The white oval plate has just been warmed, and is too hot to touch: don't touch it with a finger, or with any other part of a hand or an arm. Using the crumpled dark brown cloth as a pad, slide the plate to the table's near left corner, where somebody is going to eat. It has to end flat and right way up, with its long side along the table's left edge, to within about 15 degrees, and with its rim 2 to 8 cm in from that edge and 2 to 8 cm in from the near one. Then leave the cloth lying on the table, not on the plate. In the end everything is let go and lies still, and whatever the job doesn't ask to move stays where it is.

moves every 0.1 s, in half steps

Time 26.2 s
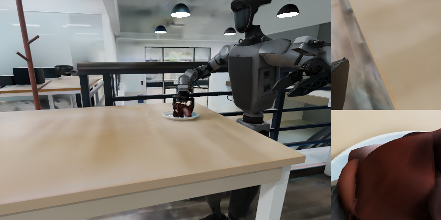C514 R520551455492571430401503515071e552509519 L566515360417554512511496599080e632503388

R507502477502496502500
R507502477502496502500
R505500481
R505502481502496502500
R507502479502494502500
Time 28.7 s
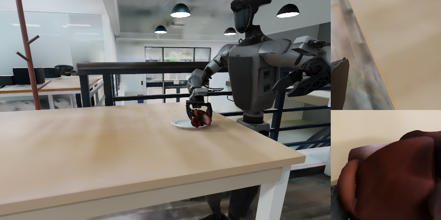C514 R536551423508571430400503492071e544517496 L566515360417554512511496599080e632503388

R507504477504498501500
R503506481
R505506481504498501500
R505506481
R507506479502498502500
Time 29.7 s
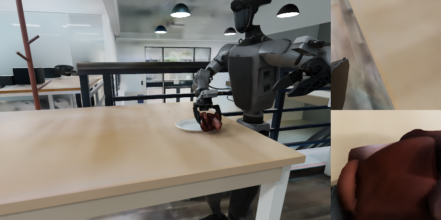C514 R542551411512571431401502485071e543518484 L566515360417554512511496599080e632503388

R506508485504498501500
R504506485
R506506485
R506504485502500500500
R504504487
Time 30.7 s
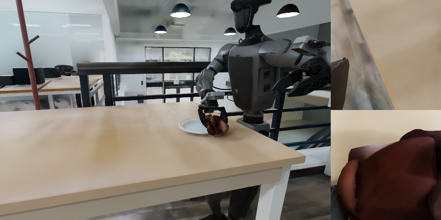C514 R546551405514572432402502482071e544518478 L566515360417554512511496599080e632503388

R501502492500500500500
R501502494
R501502492
R501502492502498502500
R501502492
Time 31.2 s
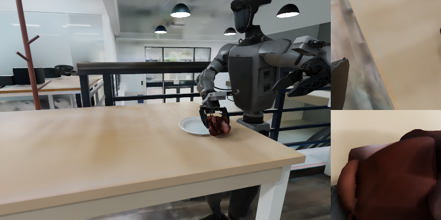C514 R547551403515572432402502481071e544518476 L566515360417554512511496599080e632503388

R501502492
R503502492
R501502492
R501502494
R499502496500500500500
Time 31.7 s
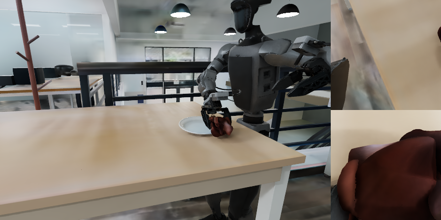C514 R548551402515572432402502480071e545518474 L566515360417554512511496599080e632503388

hold
R496502499
R496502499
R496502501
R496500501
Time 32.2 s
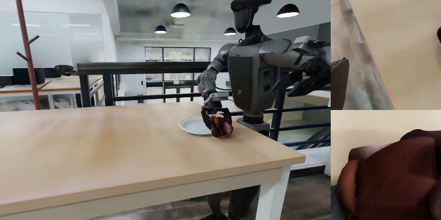C514 R548552401516572432402502479071e545517474 L566515360417554512511496599080e632503388

hold
hold
R496488501
R498476500
R500476500
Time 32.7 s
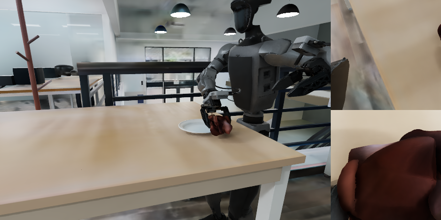C514 R547550401514573433402501480071e544517473 L566515360417554512511496599080e632503388

R502472500
R504468499
R503460495
R504460497
R504470497
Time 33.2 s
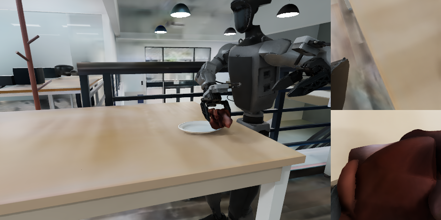C514 R547544402515573433402502480071e543515472 L566515360417554512511496599080e632503388

R505480495
R503488495
R503490495
R503492495
R503492495
R503492495
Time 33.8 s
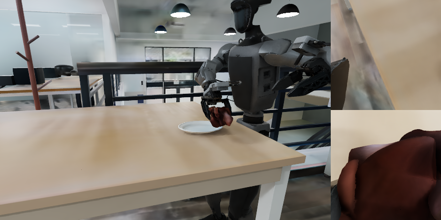C514 R547543402515573433402502480071e543514472 L566515360417554512511496599080e632503388

R501494496
R502496498
R502496498
hold
hold
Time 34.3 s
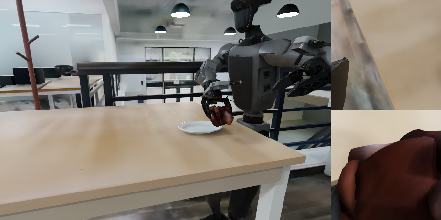C514 R548542401515572432402502480071e542514472 L566515360417554512511496599080e632503388

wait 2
R491502509
R484502518
R481502523
R481502525
R483502525
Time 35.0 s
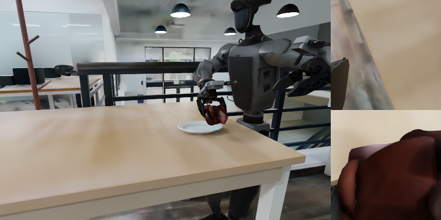C514 R543542405514572432402501480071e541514476 L566515360417554512511496599080e632503388

R482504527
R482504527
R489502520
R488502518
R485504522
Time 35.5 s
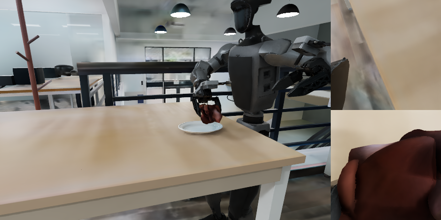C514 R540542410515572432402501480071e539513481 L566515360417554512511496599080e632503388

R479504525
R478504527
R479504525
R480504527
R480504527
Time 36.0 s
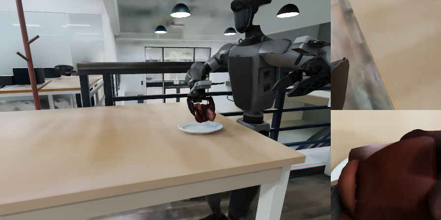C514 R536543416516572432402502479071e538512487 L566515360417554512511496599080e632503388

R485504520
R489514510
R493524505
R491536507
R495540509
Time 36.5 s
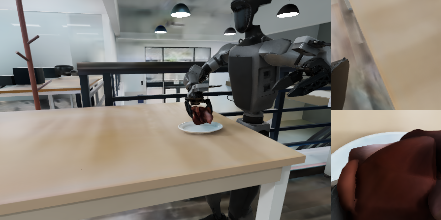C514 R534547417516571432402502479071e539513489 L566515360417554512511496599080e632503388

R493540507
R493528507
R495522505
R497520507
R506518497
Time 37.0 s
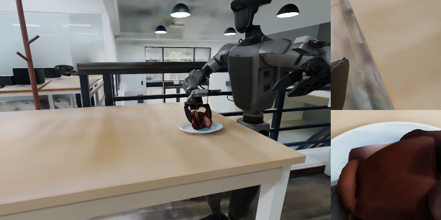C514 R534551417516571431402502479071e540515489 L566515360417554512511496599080e632503388

R512512488
R516510484
R516508484
R516508484
R518508481
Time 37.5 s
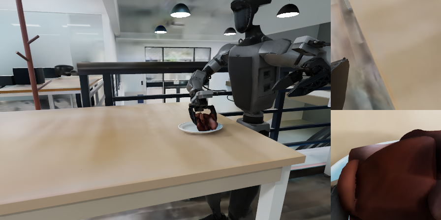C514 R539551412516571431402502479071e542516485 L566515360417554512511496599080e632503388

R518508481
R516508484504500501500
R509510491
R509510493
R509510491
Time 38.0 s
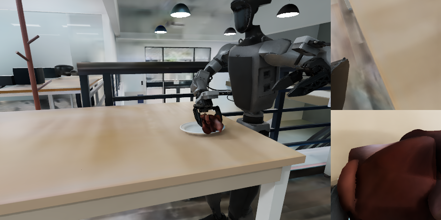C514 R542551408516571431402502479071e542517481 L566515360417554512511496599080e632503388

R512510488
R511510490
R509510491
R507510493
R507510495
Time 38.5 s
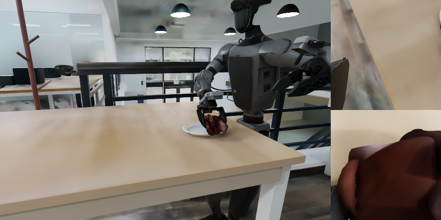C514 R545551404516571431402502479071e544517477 L566515360417554512511496599080e632503388

R508510497
R506510497504500501500
R506512497
R506512497
R506512497
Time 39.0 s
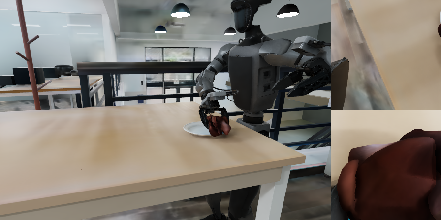C514 R546551402516571431402501478071e544517475 L566515360417554512511496599080e632503388

R506510499
R506510499
R506510499
R506512499
R506512499
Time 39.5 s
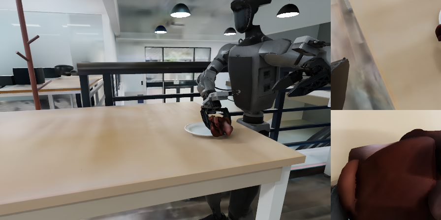C514 R548551400516571431402501479071e545517473 L566515360417554512511496599080e632503388

R506512499
R506512499506498499500
R506510499
R502512502
R503512506
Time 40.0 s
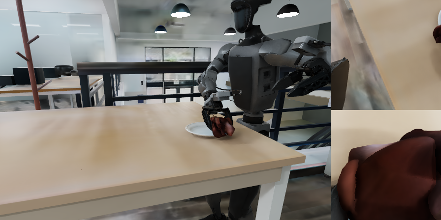C514 R548551399516571432402501478071e545517472 L566515360417554512511496599080e632503388

R501512506
R501510506
R501510506
R501510508
R501510506
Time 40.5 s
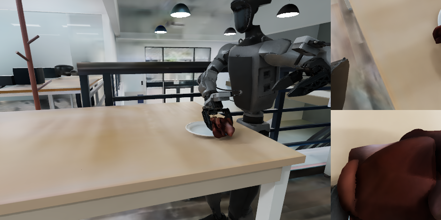C514 R548551399516571432403501478071e545517472 L566515360417554512511496599080e632503388

R501508506
R501508506
R499506506
R501506504
R499504504
R501504504
R501504504
R501504504
R501504504
R500502502
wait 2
R500502502
R498502502
R495494509
R490484516
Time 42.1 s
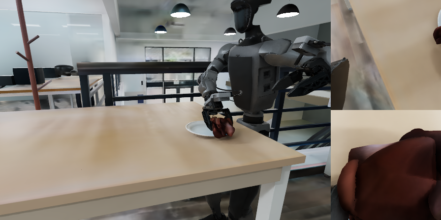C514 R549551400517572433403502477071e545517472 L566515360417554512511496599080e632503388

R491474520
R486468516
R487460508494502503500
R486452502490500503500
R491448493488498504500
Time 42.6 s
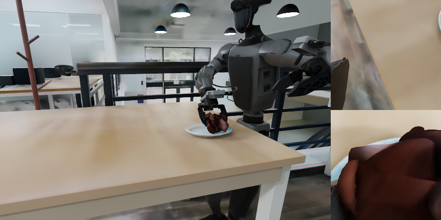C514 R545549406516576437402504480071e543516476 L566515360417554512511496599080e632503388

R488458498488498504500
R486466504488498502500
R483470508488498502500
R483472508488498502500
R485472506488498504500
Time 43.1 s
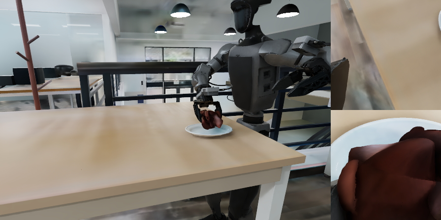C514 R542548412515576437402504481071e541515481 L566515360417554512511496599080e632503388

R485472506488498504500
R483474507488498504500
R484474504486498504500
R484472504486498504500
R482472505486498504500
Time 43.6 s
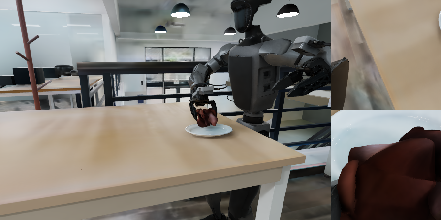C514 R539548418514577437402504483071e540514487 L566515360417554512511496599080e632503388

R481472507488498504500
R481474507488498504500
R481472507488498504500
R481474507488498504500
R481472507486498504500
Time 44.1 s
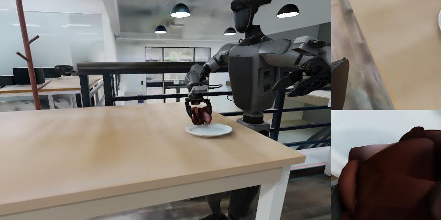C514 R535548424514577438401505484071e540513492 L566515360417554512511496599080e632503388

R480474505487498506500
R480472505487498506500
R479474505489496506500
R477474507489498506500
R477476507489498506500
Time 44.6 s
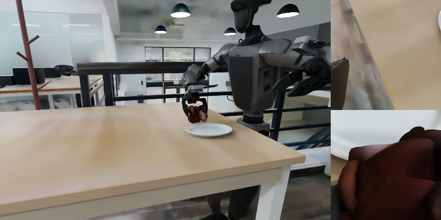C514 R532548430514577437401505484071e540511498 L566515360417554512511496599080e632503388

R475476508489500506500
R475476506489498508500
R476476503489498508500
R478478501491498507500
R478478501491500507500
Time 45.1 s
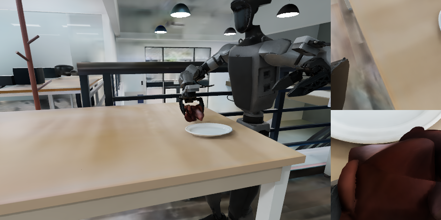C514 R529548435514577437401506485071e540510502 L566515360417554512511496599080e632503388

R479476495491500507500
R481482493489500508500
R482486490489498508500
R482488490491498507500
R482488490491498507500
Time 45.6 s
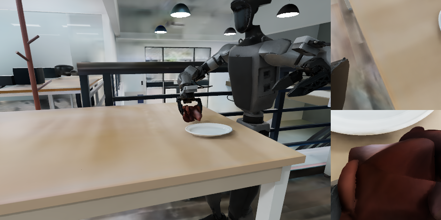C514 R528550436514577437401506485071e541510503 L566515360417554512511496599080e632503388

R484490490493498507500
R486490490491498507500
R486490490491498507500
R486488490491498507500
R484486490491498509500
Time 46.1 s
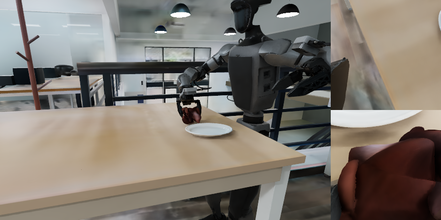C514 R527552437514577437401506486071e541511503 L566515360417554512511496599080e632503388

R484488490493498509500
R484488490493498507500
R484488490493498507500
R486486488491498507500
R486488488491498507500
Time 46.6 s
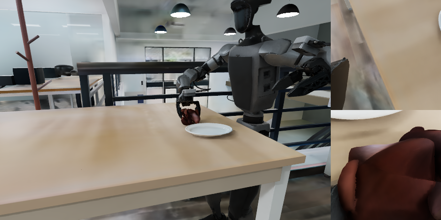C514 R526553438513577438401506486071e542511503 L566515360417554512511496599080e632503388

R486488490491498507500
R486486488491496507500
R488486488493498507500
R488486488493498507500
R488484490493500507500
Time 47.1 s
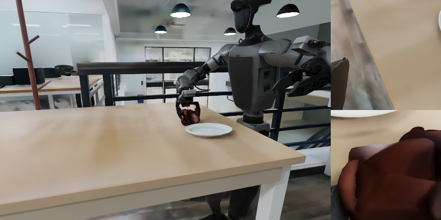C514 R526554438514577437401506485071e542511503 L566515360417554512511496599080e632503388

R488484490493500507500
R488484488493498507500
R490484489493498507500
R493488491495498505500
R493490493
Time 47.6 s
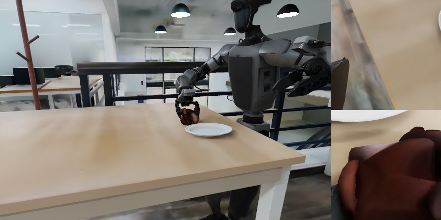C514 R525553437513576436401503484071e542511503 L566515360417554512511496599080e632503388

R497492496
R498496498
hold
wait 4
R509500493
R520500485
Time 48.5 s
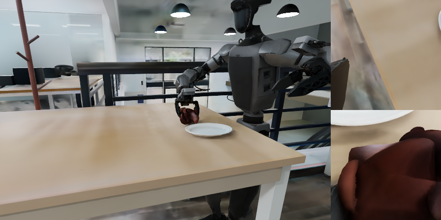C514 R525552436512575435401502484071e542511503 L566515360417554512511496599080e632503388

R527500480
R533500479
R534504481
R530504486
R528506484
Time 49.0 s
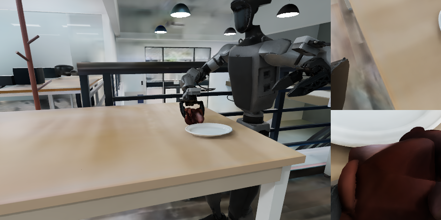C514 R530551432511575435401500484071e542513501 L566515360417554512511496599080e632503388

R525506478502496498500
R527506474502494498500
R521504477
R517506479
R518508483502498498500
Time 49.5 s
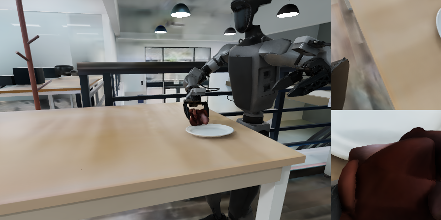C514 R534551426513575435402501482071e541514496 L566515360417554512511496599080e632503388

R516508486
R514508488
R514508488504496497500
R515508490504496497500
R515508490
